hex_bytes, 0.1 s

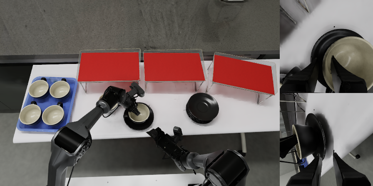R 94 889 270, -51 53 68, 32 85 -43, 21. L -7 862 401, 31 93 20, 64 -5 -77, 22. Camera 936, 3 88 48, 100 -3 0

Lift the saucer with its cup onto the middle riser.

800800800800800800C7D7FF8007A7800800800C81
